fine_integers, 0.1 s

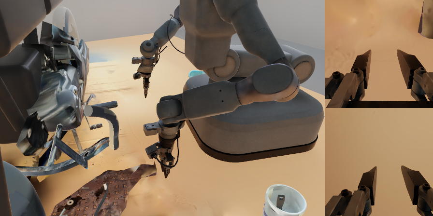R 222 -352 99, 7 -2 -100, -15 -99 1, 36. L 252 307 69, 6 1 -100, 9 -100 0, 36. Camera 424 1037 800, -19 -85 -49, -98 22 0
22247,-35241,9932,31172,-2325,1183,3564,25233,30653,6922,-31294,-1443,-983,3566

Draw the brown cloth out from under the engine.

24712,-34219,9583,31198,-1833,794,3554,27172,29247,5846,-31323,-993,-844,3636
